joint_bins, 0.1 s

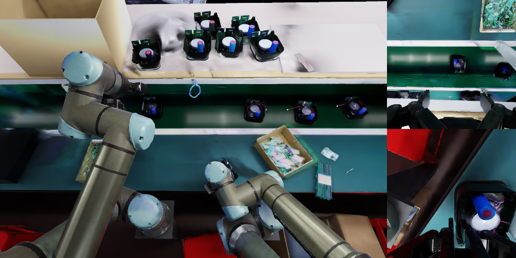R joints 114 -123 159 -129 -110 81, 162 -112 58, 19 -29 -94, 84 55 0, 15. L joints 71 -128 111 -104 -83 -14, 373 282 447, 52 -3 -86, 3 100 -2, 88. Camera -126 37 1038, 50 2 -86, 2 -100 -2

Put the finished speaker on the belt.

128 130 129 125 128 128 46 128 128 128 128 128 128 255
